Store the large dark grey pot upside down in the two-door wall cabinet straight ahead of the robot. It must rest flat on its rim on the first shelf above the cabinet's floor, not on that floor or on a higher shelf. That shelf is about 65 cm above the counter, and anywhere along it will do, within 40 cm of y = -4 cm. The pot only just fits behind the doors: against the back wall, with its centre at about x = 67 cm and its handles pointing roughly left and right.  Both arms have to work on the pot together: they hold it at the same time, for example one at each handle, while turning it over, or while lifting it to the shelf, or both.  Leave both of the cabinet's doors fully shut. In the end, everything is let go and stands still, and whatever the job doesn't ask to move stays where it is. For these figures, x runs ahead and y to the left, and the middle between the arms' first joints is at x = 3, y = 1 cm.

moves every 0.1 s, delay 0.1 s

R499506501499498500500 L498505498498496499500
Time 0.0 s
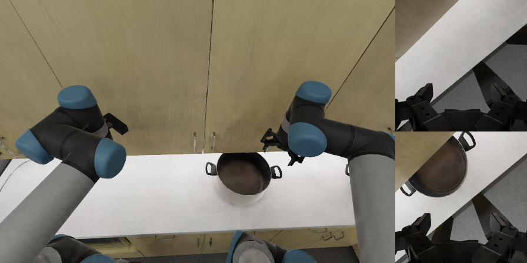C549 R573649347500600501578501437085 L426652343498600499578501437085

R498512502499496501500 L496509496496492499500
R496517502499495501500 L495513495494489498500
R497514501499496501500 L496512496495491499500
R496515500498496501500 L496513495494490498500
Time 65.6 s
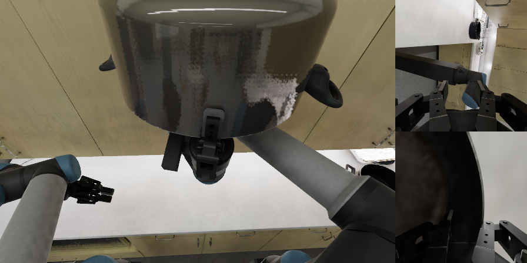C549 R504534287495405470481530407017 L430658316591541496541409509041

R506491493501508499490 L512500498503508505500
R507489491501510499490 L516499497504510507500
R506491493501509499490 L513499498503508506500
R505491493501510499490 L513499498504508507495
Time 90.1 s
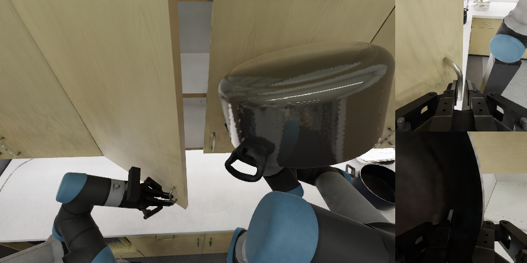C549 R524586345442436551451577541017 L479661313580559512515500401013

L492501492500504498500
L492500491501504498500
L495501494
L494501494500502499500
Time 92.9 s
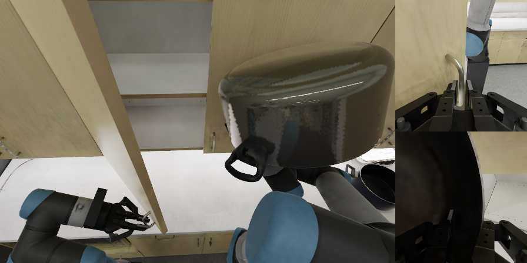C549 R524586345442436551451577541017 L461662294589546495495499400013

L493497496
L494497496
L494497496501501501500
L493498495501501502500
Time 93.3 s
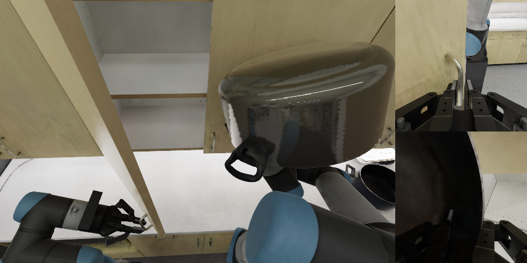C549 R524586345442436551451577541017 L459662293589545495495499400013

L492497496
L492498496501500503500
L492498496501501504500
L491498495501501504500
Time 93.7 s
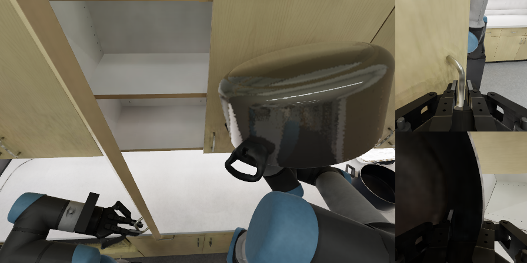C549 R524586345442436551451577541017 L457662291587548494494500400013

L490498495501501504500
L490498495501501504500
L490498495501501505500
L491498496501501505500
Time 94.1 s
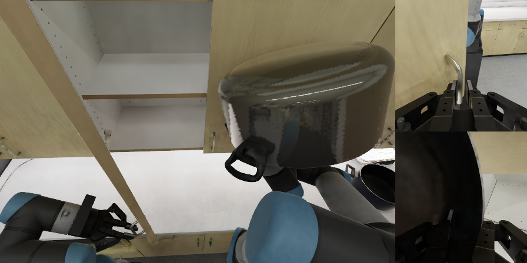C549 R524586345442436551451577541017 L453662288584553493492500400013

L491498496501501505500
L490498496501501505500
L490498495501501504500
L490498496500501505500
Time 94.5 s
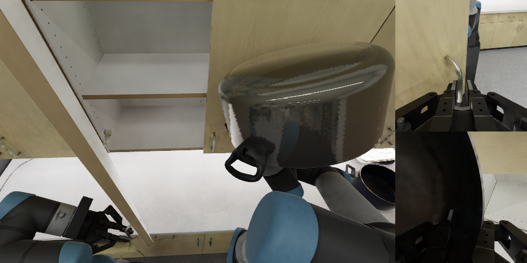C549 R524586345442436551451577541017 L450662286581558492490500400013

L491498496500501504500
L492498497500501504500
L492499497501500503500
L493499498501500503500
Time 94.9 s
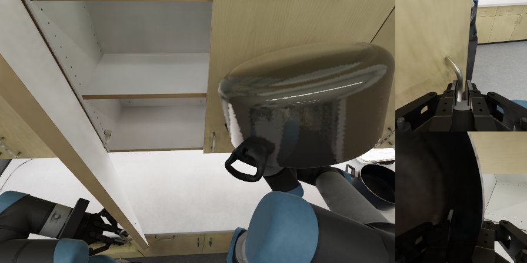C549 R524586345442436551451577541017 L447661284578563491489499401013

L493499498501500503500
L494498498
L494498498500501502500
L495498499500501502500
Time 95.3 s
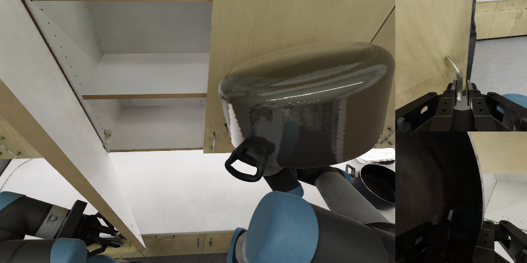C549 R524586345442436551451577541017 L445662283575565491489500401013

L495498499
L496498500501500502500
L496498499
L497498500
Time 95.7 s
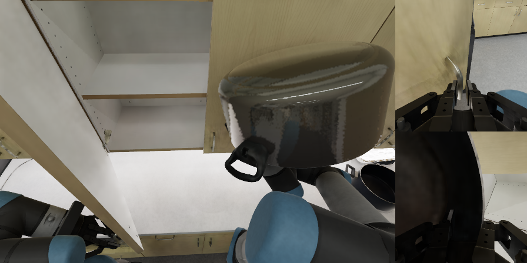C549 R524586345442436551451577541017 L443662282574567491488500401013

L497498499500500501500
L497498500
L497498500500500502500
L497498500
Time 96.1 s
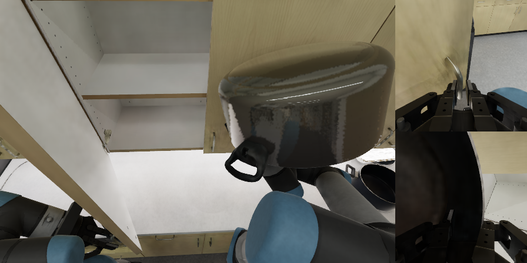C549 R524586345442436551451577541017 L442662282573568491488500401014

L497498500
L497498499501501501500
L497498500
L497499500
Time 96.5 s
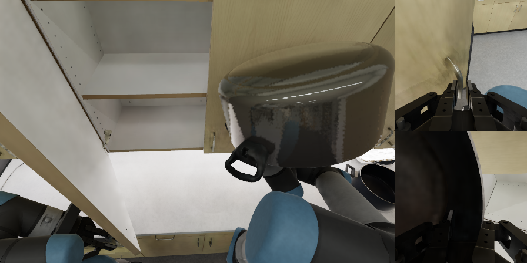C549 R524586345442436551451577541017 L441662282572569490487500401014

L498499500
L498498499500500501500
L498498500
L498498500
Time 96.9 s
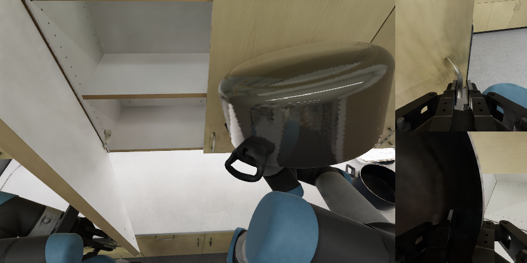C549 R524586345442436551451577541017 L440662281571570490486500401014

hold
L500498501
L500498501
L500498501
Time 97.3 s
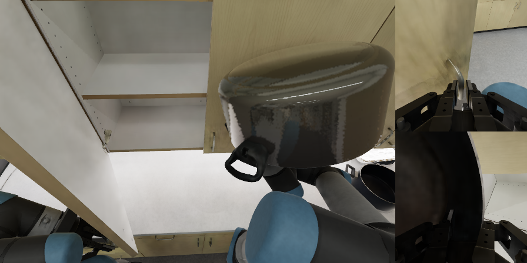C549 R524586345442436551451577541017 L440662281571570490486500401014

L500498501
L500498501
L500498501
L500498501
L500498501
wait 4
R490489493499493504490
R481479486498487508490
